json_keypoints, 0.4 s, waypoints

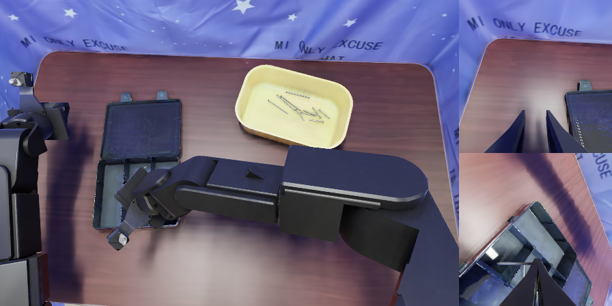R 325 209 80, -3 69 -73, 53 63 57, 0. L 519 387 101, 75 6 -66, 7 -100 -1, 23. Camera 232 -24 723, 31 6 -95, 7 -100 -4
{"right": {"points": [329.0, 126.7, 167.2, 320.0, 202.9, 74.5, 330.7, 215.6, 86.0]}, "left": {"points": [429.3, 380.2, 180.4, 520.9, 365.9, 101.3, 517.8, 408.9, 101.7]}}

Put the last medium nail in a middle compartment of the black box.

{"right": {"points": [324.4, 125.6, 140.5, 314.6, 201.0, 47.1, 325.5, 213.6, 58.2]}, "left": {"points": [429.2, 380.1, 180.3, 520.9, 365.7, 101.3, 517.8, 408.9, 101.6]}}
